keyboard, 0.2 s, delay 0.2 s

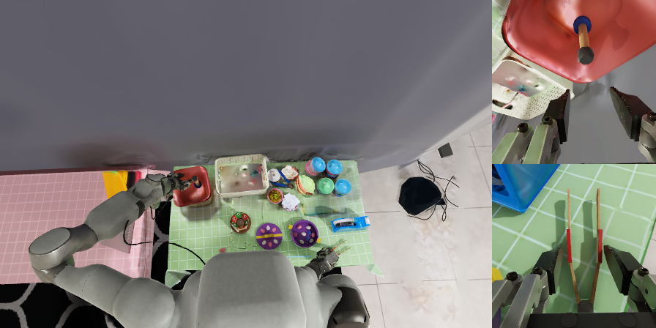R 398 1471 111, 60 71 36, 51 0 -86, 47. L -282 1282 428, 30 83 47, -84 0 53, 41. Camera 1486, -1 93 36, 100 1 0

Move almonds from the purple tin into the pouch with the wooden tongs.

R> a1 f1 s1 x19
